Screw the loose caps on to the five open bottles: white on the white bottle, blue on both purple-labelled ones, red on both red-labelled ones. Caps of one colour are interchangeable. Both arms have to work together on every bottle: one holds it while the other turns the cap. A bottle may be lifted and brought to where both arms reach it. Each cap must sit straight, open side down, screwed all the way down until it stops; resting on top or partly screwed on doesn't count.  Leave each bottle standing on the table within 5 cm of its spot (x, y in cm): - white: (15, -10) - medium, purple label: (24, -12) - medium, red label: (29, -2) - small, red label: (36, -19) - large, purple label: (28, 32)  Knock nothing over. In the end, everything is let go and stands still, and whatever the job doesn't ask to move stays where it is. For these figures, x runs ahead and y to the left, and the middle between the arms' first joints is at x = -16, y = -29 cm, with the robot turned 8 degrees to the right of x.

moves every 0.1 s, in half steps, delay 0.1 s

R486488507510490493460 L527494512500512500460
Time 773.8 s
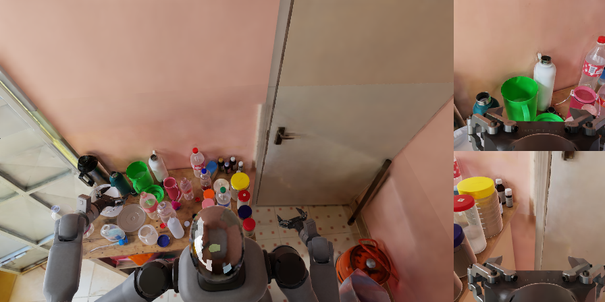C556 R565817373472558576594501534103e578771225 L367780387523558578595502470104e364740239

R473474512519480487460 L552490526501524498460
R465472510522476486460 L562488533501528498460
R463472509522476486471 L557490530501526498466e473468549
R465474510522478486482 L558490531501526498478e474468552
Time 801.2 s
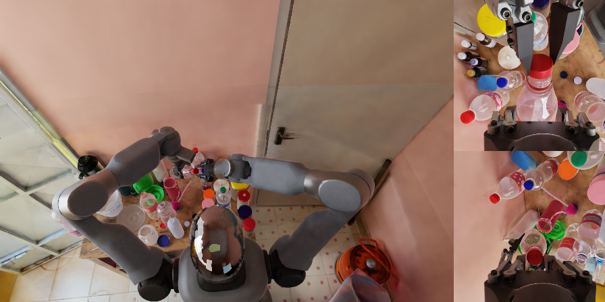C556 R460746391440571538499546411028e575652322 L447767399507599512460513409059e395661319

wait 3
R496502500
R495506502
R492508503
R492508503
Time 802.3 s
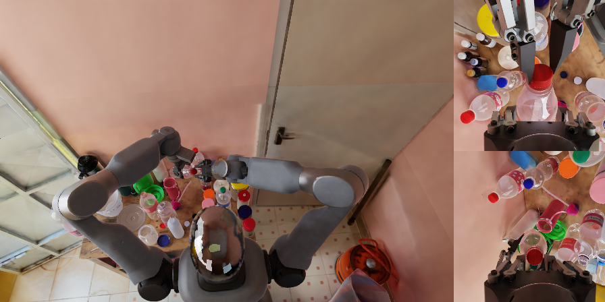C556 R458748392440570538498546411028e572652325 L447767399507599512460513409059e395661319

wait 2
R500500500471534515490
R500500500443566533490
R500500500438574540490
R500500500438574540490
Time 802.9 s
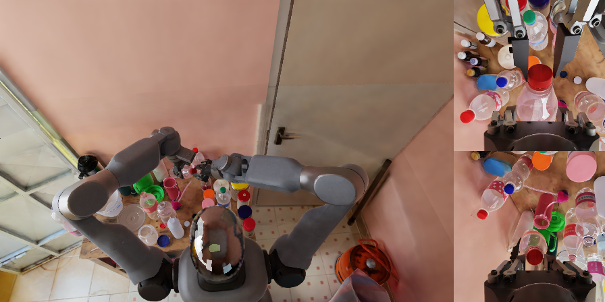C556 R458749392440571537463517409028e573653327 L446767399506599512460513409059e395661319

R500500500464542521490
R500500500492508503490
hold
hold
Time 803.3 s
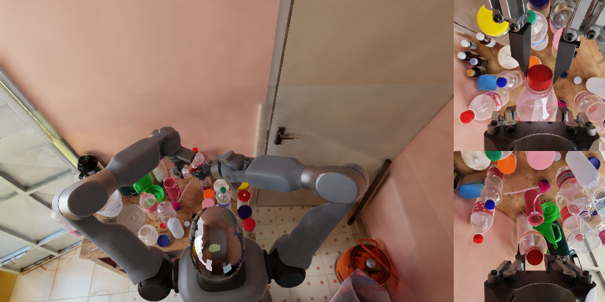C556 R458749391441571537440492420028e575655328 L447767399506599511460513409059e395661319

hold
R500502500478526514490
R500502500456554528490
R500502500448560531490
R501502498449560529490
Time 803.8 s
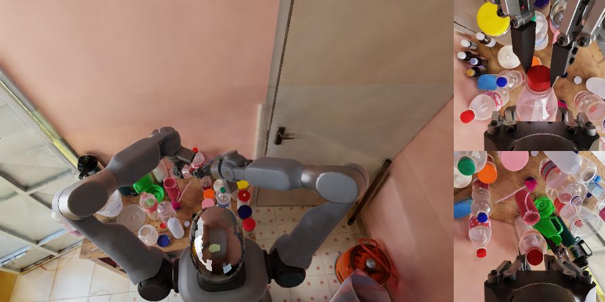C556 R458749391441571537425468442028e575655329 L447767399506599512460513409059e395661319

R501500498448560531490
R501500498448560531490e521522521
R502502501470534517490e518518517
R502502501494508504490
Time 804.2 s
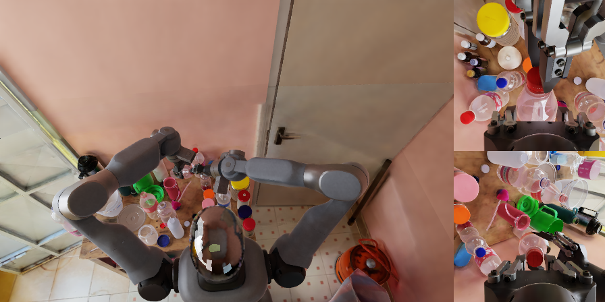C556 R457749390441572536421439492029e578658331 L447767399507599511460513409059e395661319

R503502503499502502484
R504502502499502502484
R504502502500502500484
hold
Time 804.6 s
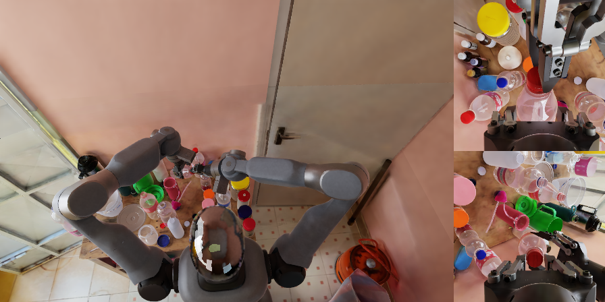C556 R457749390440572536422438495028e578658332 L447767399507599512460513409059e395661319

hold
hold
R502502501500500500517
R502502501500500500517
R502500501500500500513
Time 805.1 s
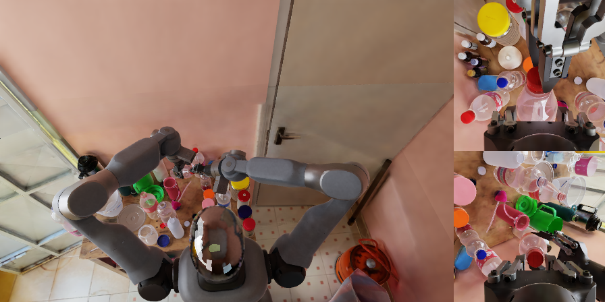C556 R458749390441572537422438495035e578658332 L447767399507599512460513409059e395661319

R496496498
R496496498
R496498498
hold
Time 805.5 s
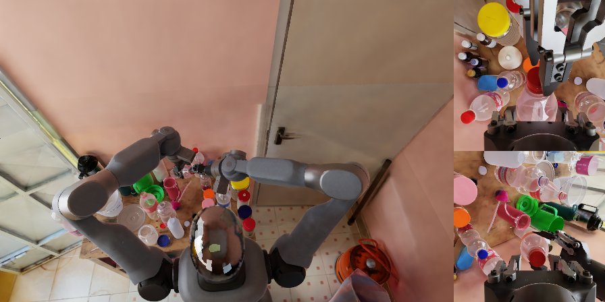C556 R458749391441572537422438495043e579658331 L447767399507599512460513409059e395661319

R518480484495502502500 L488516508
R537462471490506502500 L477530516498500499490
R532462477494506504500 L476530513
R516490479486510507500 L488526512493494486490
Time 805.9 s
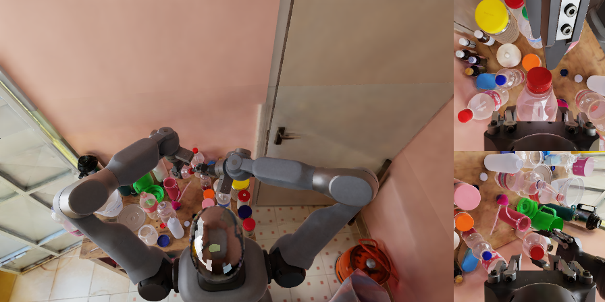C556 R462745388441572535423437500043e584659328 L444770400507599511459513410059e394663320

R511512476474516508500 L496528514489490475490
R512518479472520509500 L492532514487488472490
R511518481472520509500 L496530514488490473490
R512520479470520508500 L496528514488488473490
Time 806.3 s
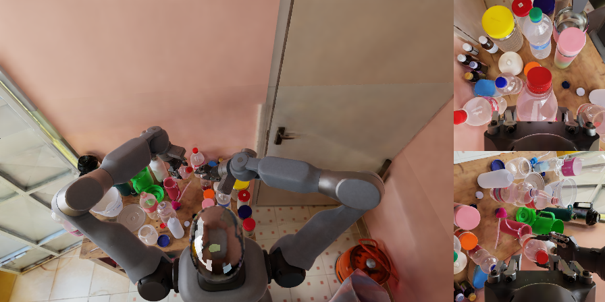C556 R464746383440574530428433520043e588661326 L444775402523597504466512407059e387670324

R512518479469520510500 L497528512486488474490
R512520479471520511500e524524511 L494528513486490474490
R512520479471520511500 L496528514488490473490
R511520476469520510500 L496528514488488473490
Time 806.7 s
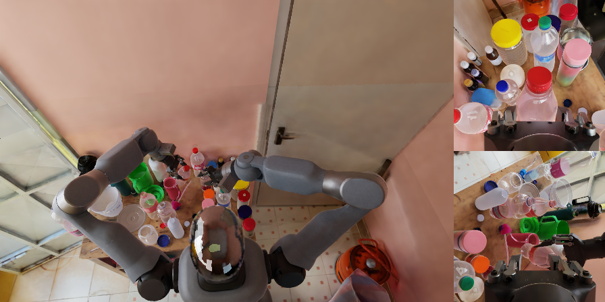C556 R466749379437575523439435545043e592665328 L444781404542591497475509404059e381679328

R510518478470520508500 L497528512487490474490
R512520479470520508500 L496536514487490474490
R513520477469520510500 L496542514488488473490
R513520477469520510500 L493554510488490477490
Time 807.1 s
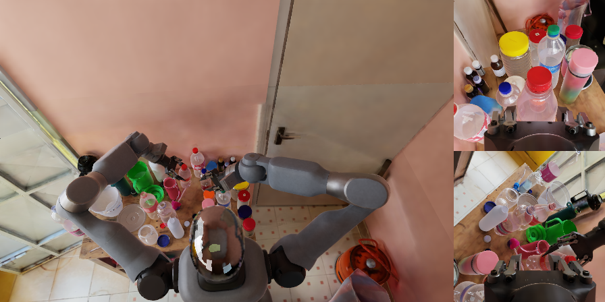C556 R468752374435574516452443567043e596669329 L444786406560580493483504402059e377690331

R510518478472520509500 L494560508490492482490
R510518478472520509500 L498560508494496489490
R511520476469520510500 L497560507497496492490
R511520476469520510500e530536503 L498558505
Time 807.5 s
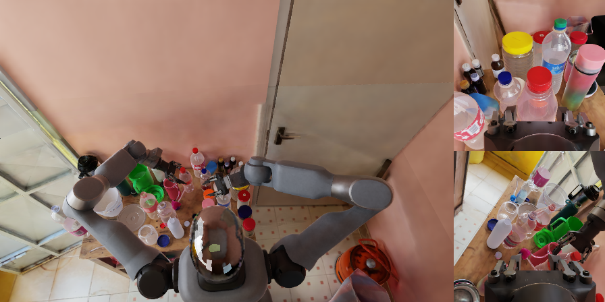C556 R470754370431572510467457584043e601674329 L444798408569572492487501401059e375700336

R511520476469520510500 L499560502
R509518476471520511500 L500560500
R509518480474518508500 L498558499e501538516
R507514484482510505500 L497540501e498530510
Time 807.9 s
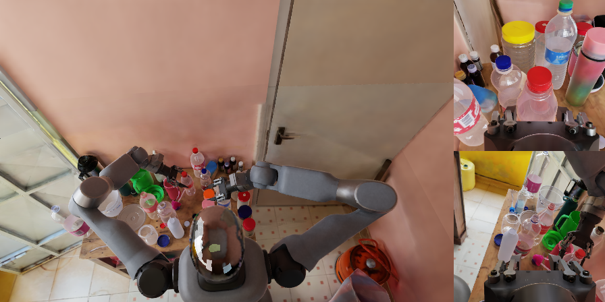C556 R472757366426568506483474595043e607681328 L444809408570571492488501401059e375706339

R506512487485510504500 L499530502
R506510487482510505500 L498528504
R506510487485508504500 L500530500
R505510489488508503500 L499524502
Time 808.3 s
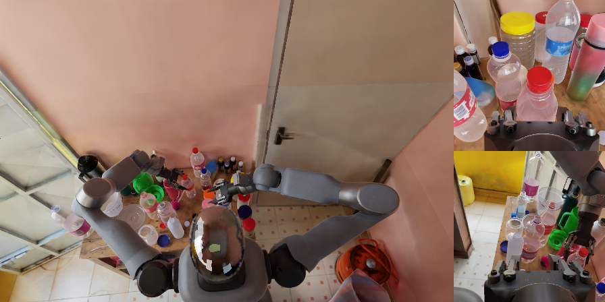C556 R473759363424565503491484598043e610684328 L444816408570571492488500401059e375710341

R504508491490506502500 L499516502
R504508491490506502500 L499514502
R504508491488508503500 L500516500
R505510489488508503500 L500518500
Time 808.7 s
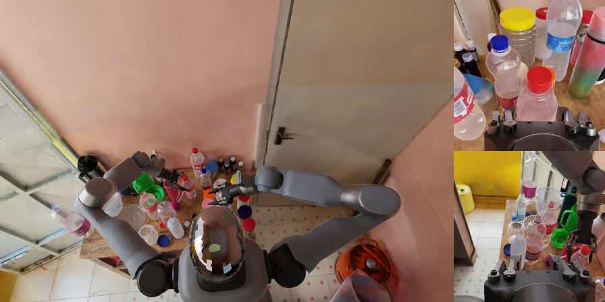C556 R473760362423563503496491600043e611686327 L444819408570571492488500401059e376712342

R505510489488508503500 L500516500
R505510489488508503500 L499516502
R503508493492504503500 L499512502
R502504495 L500506500
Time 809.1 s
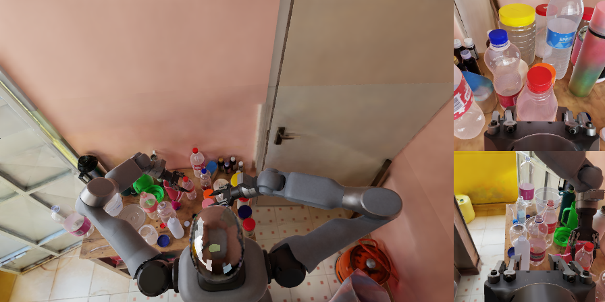C556 R474761361421561502502499600043e613689326 L444821408570571492488500401059e376713343

hold
hold
hold
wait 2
L500502500498500499522
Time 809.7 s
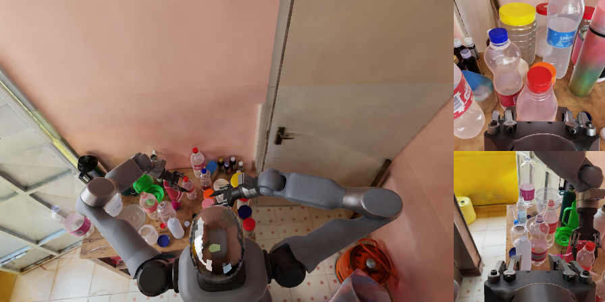C556 R474761360421561501502500600043e614690326 L444821408570571492488500401059e376713343

L500502500498500499522
L500502500500500500518
L500500500500500500506
hold
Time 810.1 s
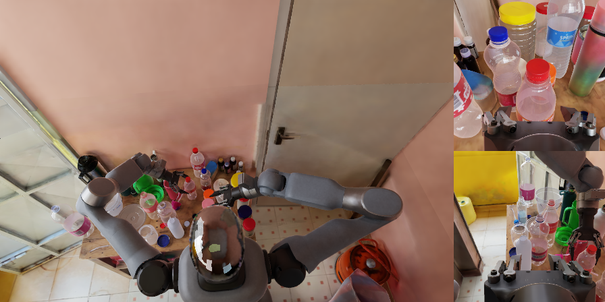C556 R474761360421561501502500600043e614690326 L444822408570571492488500401079e376714343

hold
hold
hold
hold
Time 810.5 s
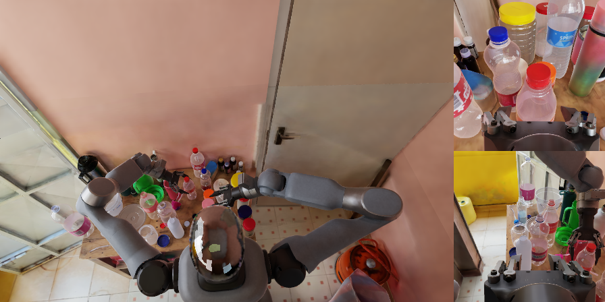C556 R474761360421561501502500600043e614690326 L443822408570571492488500401080e376714343

hold
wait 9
R490510498499502497536 L493470501
R483520494499504497536 L486442502
R479528488499504497525 L481426507
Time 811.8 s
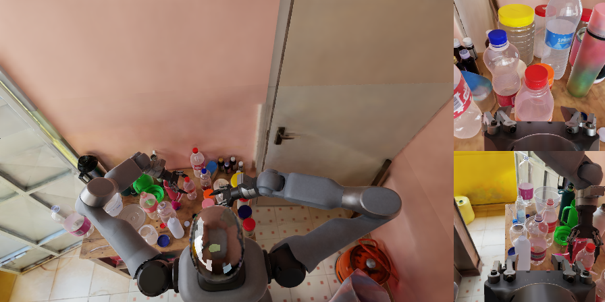C556 R473762360421562503503500600063e613689327 L443818408570571491488499401080e376712342

R486518492498502499508 L490456502
R485516489498502499500 L490456502
R481520493500504500500 L485442500
R479526488499504497500 L480426506
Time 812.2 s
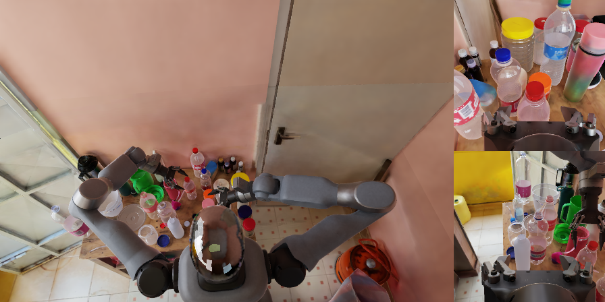C556 R470766359422562505506500600079e609687331 L440807408570571491488499401080e374707338

R487518490 L489456504
R485516489 L487458499501498503500
R481522493498504499500 L478446490
R478526490499504497500 L474430495500498504500
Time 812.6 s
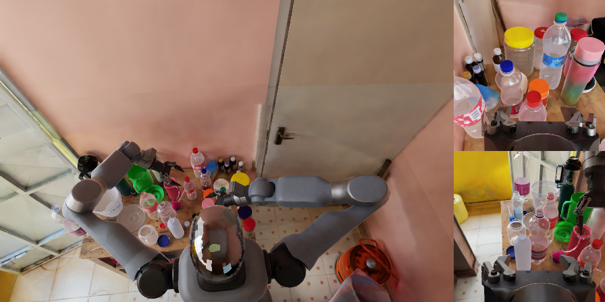C556 R467770358423563507509500600079e605685336 L437796408569572492489499401080e372702334

R475530487499504497500 L466444478499494511500
R474534486497506497500 L461454465501492516500
R480526486 L473470468501494512500
R478526486499504497500 L476478465499494513500
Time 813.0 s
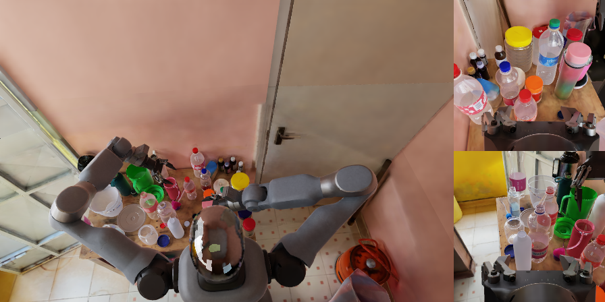C556 R462776356425565509513500599079e597683344 L429785404564577495493499400080e368695323

R473532488499506497500 L465480457499490517500
R470540480497504497500 L462474454501488518500
R467540485497506497500 L465474451501490518500
R467540485499506497500 L463476450500490520500
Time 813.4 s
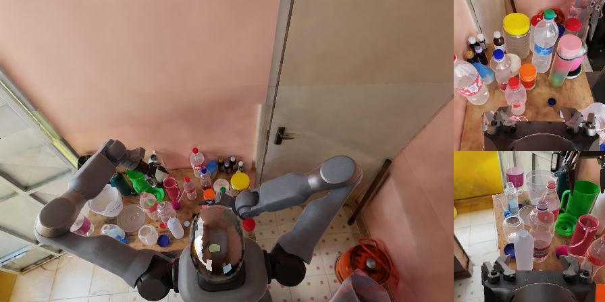C556 R457783354427567513517500598079e587683353 L421781395554584499501497400080e365691311

R467538485499506497500e438526553 L463476450500490520500
R468540483497508497500e437530550 L464476448499490517500
R467538485497508497500 L463476450499490517500
R467538485497506497500 L463476452500490520500e505472441
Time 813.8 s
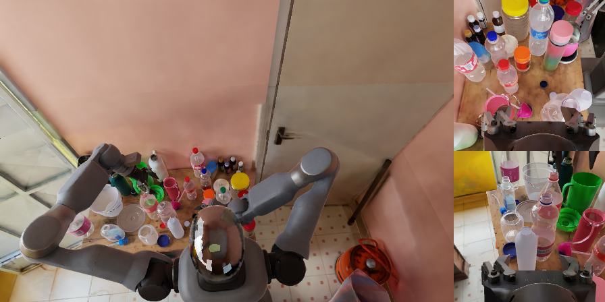C556 R450791352429569517523500597079e574687363 L412776386541591502510497401080e362688298

R466538487499506497500 L463474452500492520500e511466441
R479524493 L478484472499496511500
R481520493 L483488475500494509500
R478522499498504499500 L475488469499492513500
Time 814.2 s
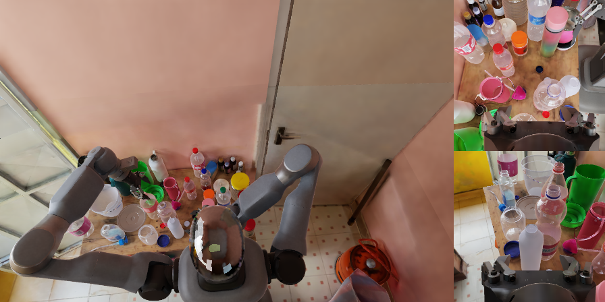C556 R445797350431570518526500597079e563692369 L406772378531595503516498401080e363683288

R478524494e473544525 L478484470499494511500e520466465
R486514496e493542519 L486494483499498506500e524462480
R489512499498502499500 L486494487501498507500
R488510503 L485494484501496507500
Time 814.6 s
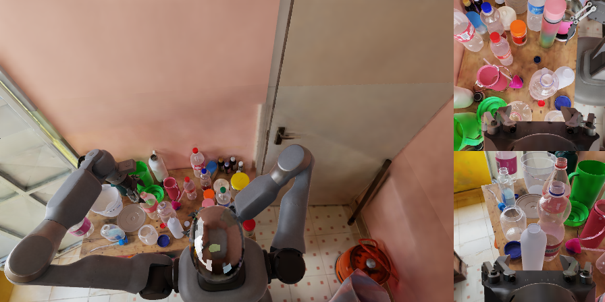C556 R442801350432570519527501596079e559698373 L402770373525597504520499402080e366679283

R488512501 L487492485501496507500e521472483
R491510500e501536512 L491494487499498506500e527466490
R490508502e506540511 L490496489499498506500
R491508500 L491498491
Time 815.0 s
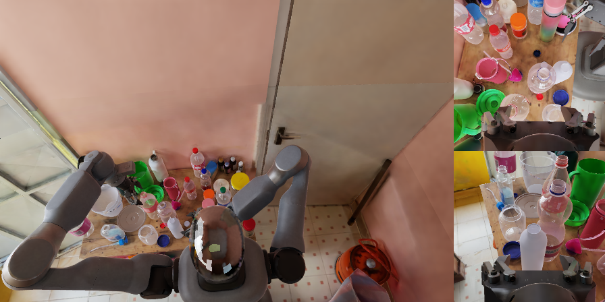C556 R440803350432571519528500596079e558701374 L399769371520598504522500402080e369674280

R492508503 L491498491500498504500
R493508501 L492496490e524472491
R493506501e503530508 L493496490500498504500e527468495
R496504500e506528507 L493498497
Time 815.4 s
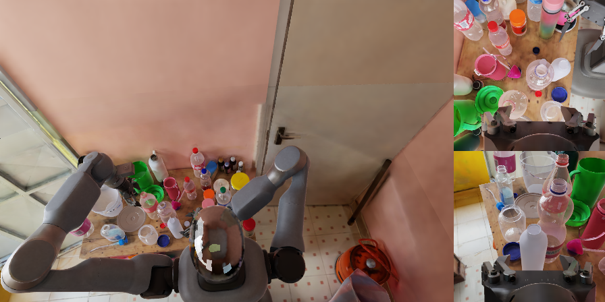C556 R439804350432571519528500596079e557704375 L398768369518598505523500403080e372672278

hold
hold
hold
R480522506
R465544510502502501500
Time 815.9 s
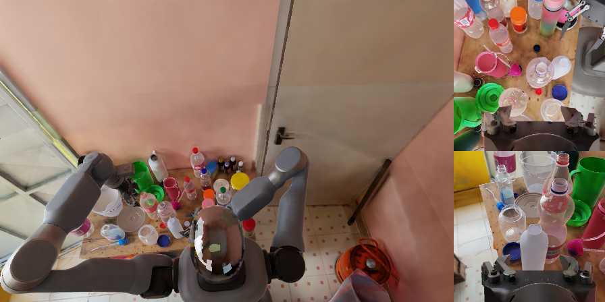C556 R438805350432571519528501596079e557708376 L397768369517598505523501403080e373670278

R473536507
R477530507e489556510
R472528509e494564508
R474530508
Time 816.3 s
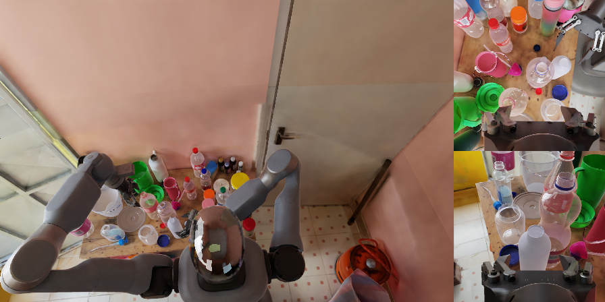C556 R432812352432570520528499596079e552716378 L397768369517598505524501403080e373670278

R480518506
R485516504e499540502
R486516502e504548502
R488516503
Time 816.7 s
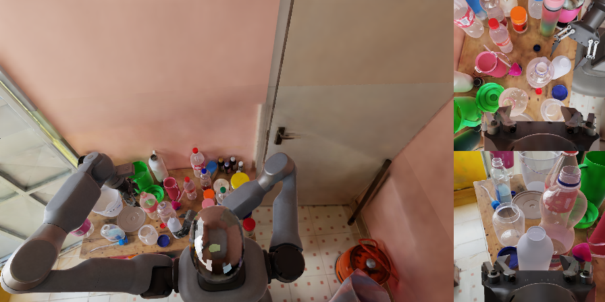C556 R428816353432570520528500596079e550725379 L397768369517598505524501403080e373670278

R489510504
R491510500
R491510500e503532499
R491510500e505536498
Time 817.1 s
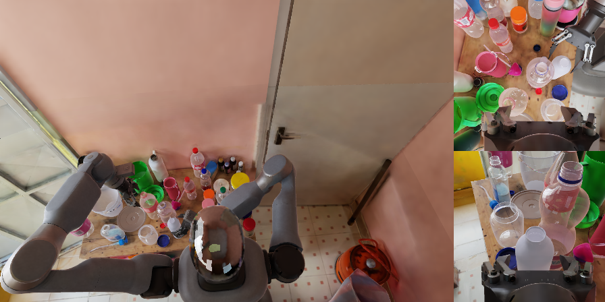C556 R426818354432570521529500596079e550728379 L397768369517598505524501403080e373670278

R490510502
R495504502
hold
hold
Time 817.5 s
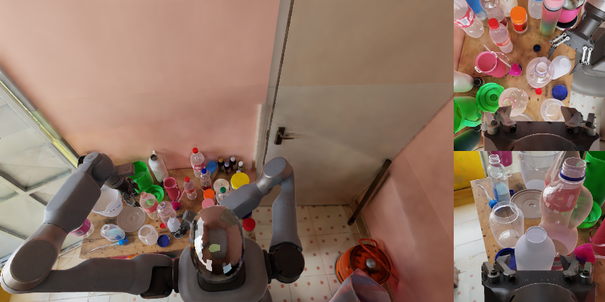C556 R425819355432570521529500596079e550733379 L397768369517598505524501403080e373670278

hold
R499500497500500500460
R499500497500500500460
R499500497500500500469
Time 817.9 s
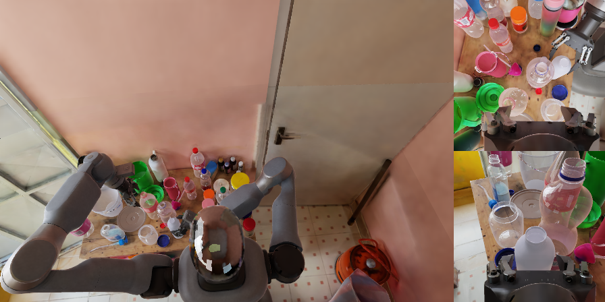C556 R425819355432570521529500596063e550733379 L397768369517598505524501403080e373670278

R499500497500500500481
R501500498500500500481
R500500500500500500481
hold
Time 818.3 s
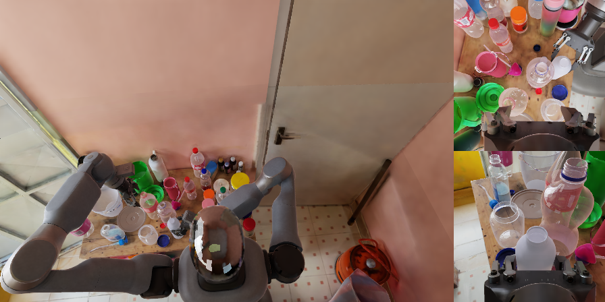C556 R425819354432570521529500596057e550733379 L397768369517598505524501403080e373670278

hold
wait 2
R503470499500498500490 L515510491500504500461
R504440495 L527520484500506500461
R502422496500496500490 L534524478500508500471
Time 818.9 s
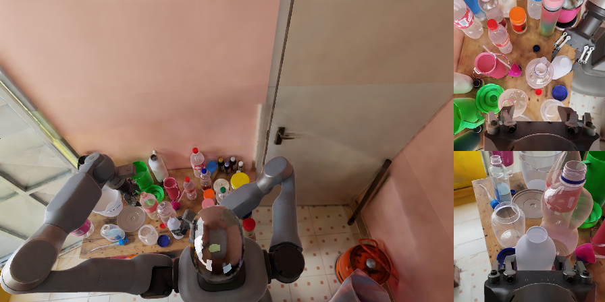C556 R425816354432571520528500596057e551731379 L399769368516599505522501403061e373670278

R502448496e523488497 L523516484500506500490
R502446501e524494496 L524516482502506501500
R505438494500496500490 L528520482502508501500e505494494
R502422495 L535524476500510500500e504494495
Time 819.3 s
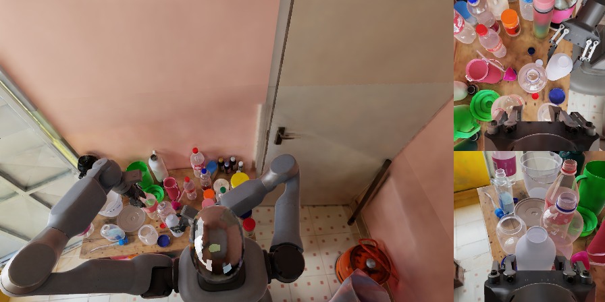C556 R426804353432571518526501596057e555726379 L404772365516599505518502402042e373670276

R503446499 L523518484
R503448499500496500490 L525518485500506500500
R507438499 L529522485502508501500
R503420503502496501490 L535526481500510500500
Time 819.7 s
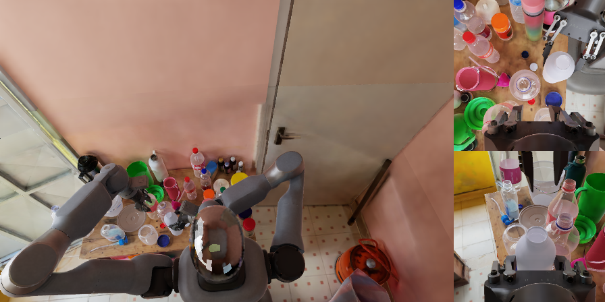C556 R427792352432572516524501597057e558718378 L410776361516599505513503401042e373670276

R503448499e509442489 L526518486500506500500
R510452516504492495490e515424481 L526522486500506500500
R523446526507488490490 L533528486500508500500
R521432540510488492490 L537532482498510499500
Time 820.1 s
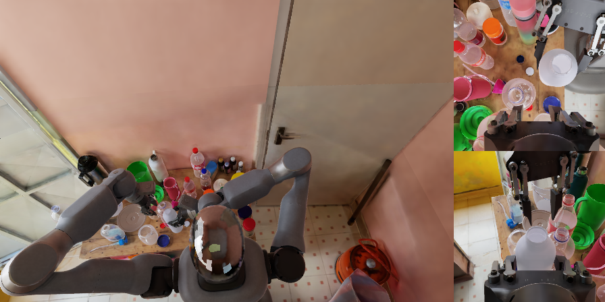C556 R429781353434574513518500598057e561706374 L415781359515599505508504400042e373670277

R525450547510484487490e524412462 L541538482500514500500
R530464560515482482490e517406457 L549546480499516502500
R537476574518482480490 L553552480497514501500e507492556
R536484571515480481490 L550554483497514501500e514490566
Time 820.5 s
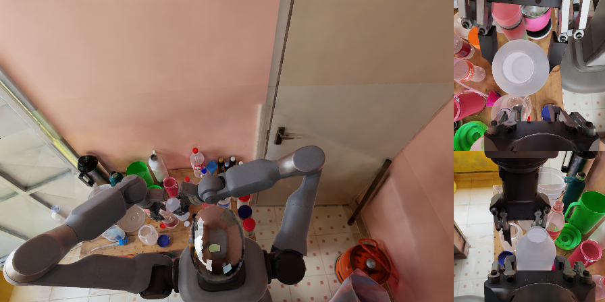C556 R435772361441580510504490599057e566690367 L424789356515599504500504400042e372671284

R536486571514480480490e493416453 L543558489497514503500
R537484574515480481490e486422454 L541560492497512503500
R537484574515480481490 L533564500497510503500
R537486572515480481490 L527568504497508503500
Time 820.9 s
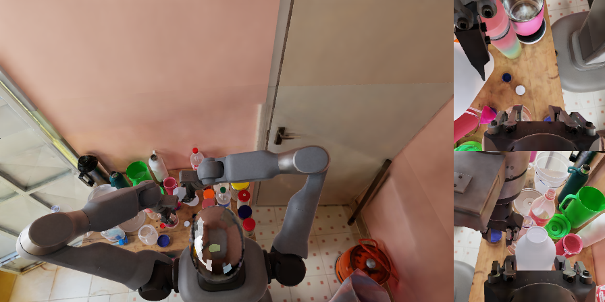C556 R443770374451587509484481597057e565677360 L432801355513599502491504400042e375670299

R535486569515478482490e471446463 L517568510498504505500
R535486567512476483490e462440458 L514568513498502505500e537510592
R539484573515476481490 L510568518498502505500e541512589
R537484572515478482490 L503568521498502505500
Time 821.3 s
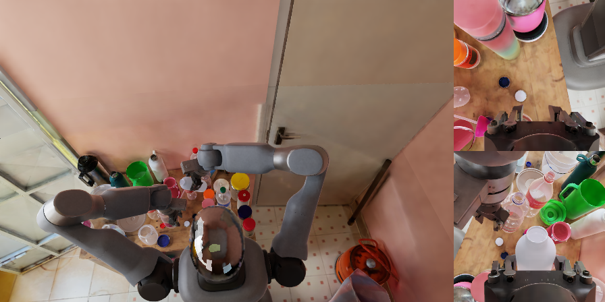C556 R450769386462592509464476590057e560668354 L436815358510600501488502401042e380673318

R535486569512476483490 L503568523499500506500
R535486567511474481490 L503566523499498506500
R520488542507486490490 L503540512e535510549
R516488538508490493490 L501534512499500502500e538506542
